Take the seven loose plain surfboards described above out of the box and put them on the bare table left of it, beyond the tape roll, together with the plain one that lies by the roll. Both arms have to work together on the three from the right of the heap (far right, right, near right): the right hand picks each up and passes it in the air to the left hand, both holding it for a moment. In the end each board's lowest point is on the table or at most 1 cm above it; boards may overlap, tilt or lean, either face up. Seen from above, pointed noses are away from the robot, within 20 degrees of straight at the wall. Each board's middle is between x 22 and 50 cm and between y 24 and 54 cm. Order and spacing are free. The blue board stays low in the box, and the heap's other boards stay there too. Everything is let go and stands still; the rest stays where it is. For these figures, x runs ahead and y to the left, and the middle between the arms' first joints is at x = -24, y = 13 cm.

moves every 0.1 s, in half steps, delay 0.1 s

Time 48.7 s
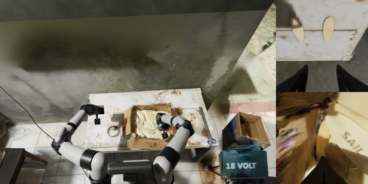C555 R557825389557581511418558496000e559714340 L415797414497590544400500494044e395716320

R486498499
R490498498
R490500500
R488500499
R484500499
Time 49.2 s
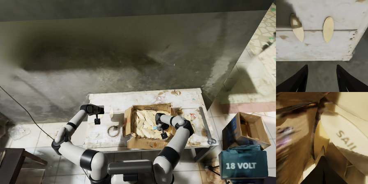C555 R555825389557581511419558496000e558714340 L415797414497590544400500494044e395716320

R488500499
R490500498
R492500498
R492500498
R494500500
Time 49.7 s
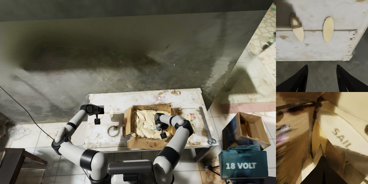C555 R554825389557581511419558496000e558714340 L415797414497590544400500494044e395716320

R496500500
hold
hold
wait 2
R500492498
R500482500
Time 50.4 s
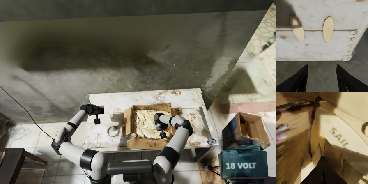C555 R553825389557581511418558496000e558714340 L415797414497590544400500494044e395716320

R492478498500500496500
R490474496500502492500
R482482493498500494500
R484490497498500494500
R488494499
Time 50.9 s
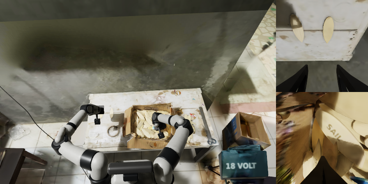C555 R550821387560580510420560496000e557712341 L415797414497590544400500494044e395716320

R488496497500500496500
R492496498500500494500
R490496498
R490496498498498498500
R494496500
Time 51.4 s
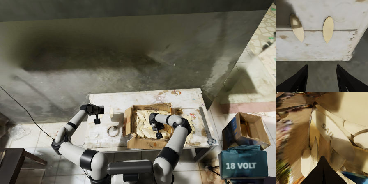C555 R547820386562578510422563496000e555712342 L415797414497590544400500494044e395716320

R492494500500500496500
R494494500
R492496500500498496500
R492496500
R490496500498500496500
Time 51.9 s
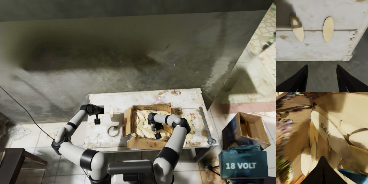C555 R545819386564576510424565495000e554712342 L415797414497590544400500494044e395716320

R492496498
R494496498
R496496500500500496500
R498496500
hold
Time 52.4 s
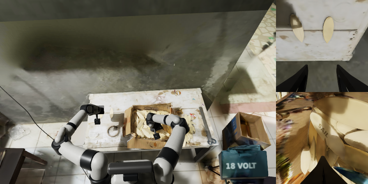C555 R543819385566574509426567495000e553713343 L415797414497590544400500494044e395716320

hold
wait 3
R504502502500500500516
R506506502500500500516
R506510500500500500511
R508510500
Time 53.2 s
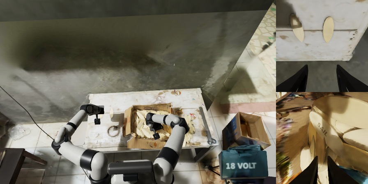C555 R543819385567574509426567495015e552713343 L415797414497590544400500494044e395716320

R506512500
R506512500
R506512500
R506512500
R508512500
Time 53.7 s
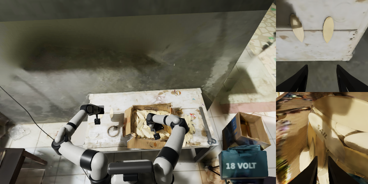C555 R544820385567574509426567495015e552714343 L415797414497590544400500494044e395716320

R506512500
R506510500
R504508500
R502506500
R500504500
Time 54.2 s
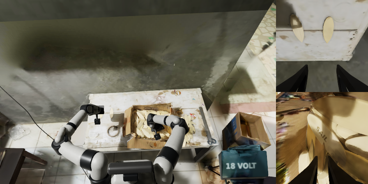C555 R545822385567574509426567495015e552715343 L415797414497590544400500494044e395716320

R500504500
hold
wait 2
R502502502
R502504502
R502506500
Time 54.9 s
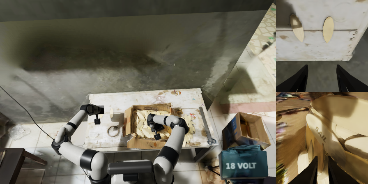C555 R545822386567574509426567495015e552715343 L415797414497590544400500494044e395716320

R500506498
R500506498
R502506500
R502506500
R502506500
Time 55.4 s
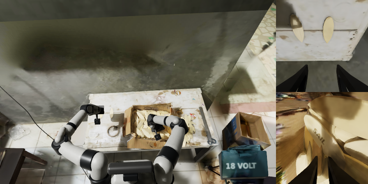C555 R546824385567574509426567495015e552716343 L415797414497590544400500494044e395716320

R500500500
hold
R500498498
hold
R500496498
R502496498
R504498498
R506500498
R508500498
R510502498
R514500499
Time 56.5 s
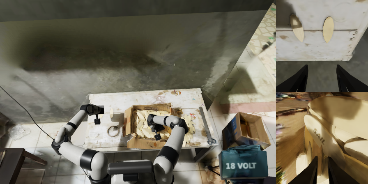C555 R546824385566574509426567495015e552716343 L415797414497590544400500494044e395716320

R516500499
R514500499
R512500499
R512498499
R514498499
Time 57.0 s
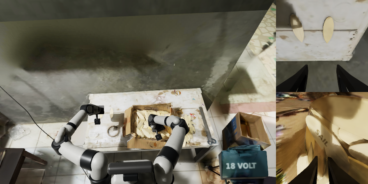C555 R547824386566574510426567495015e553716343 L415797414497590544400500494044e395716320

R516498499
R512498499
R512498499
R516498499
R520496499
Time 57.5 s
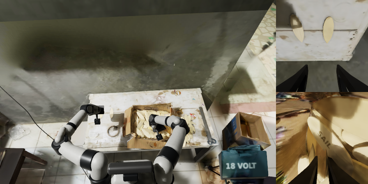C555 R548824385566575509425566495015e553716343 L415797414497590544400500494044e395716320

R520496499
R512498499
R504498500
R504498500
R504498500
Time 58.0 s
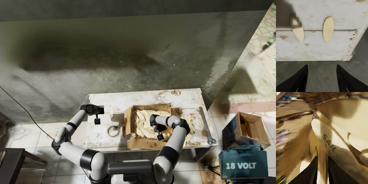C555 R550824385566574509426567495015e554715342 L415797414497590544400500494044e395716320

R504496500
R504498500
hold
hold
hold
hold
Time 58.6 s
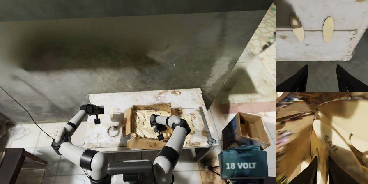C555 R551824385566574509426567495015e554715342 L415797414497590544400500494044e395716320

R500498500500500500484
R500500500500500500484
hold
hold
hold
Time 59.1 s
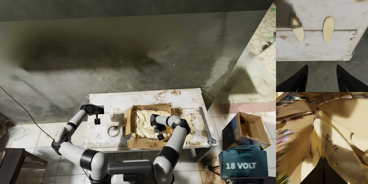C555 R551824385566574509426567495001e554715342 L415797414497590544400500494044e395716320

R498500498
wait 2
R498496502
R496492504
R494486508
R491482512
R485474521
R481466531
